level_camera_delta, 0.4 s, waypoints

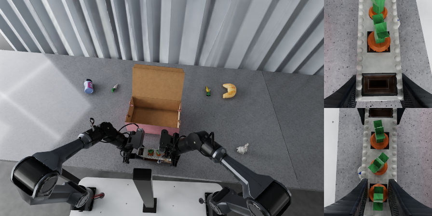R 37 762 272, -50 86 6, 13 1 99, 24. L -75 793 288, 60 80 -6, -13 3 -99, 46. Camera 834, 2 83 56, 100 -3 0

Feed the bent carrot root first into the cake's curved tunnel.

R526464498507502506499 L498503500499500502518
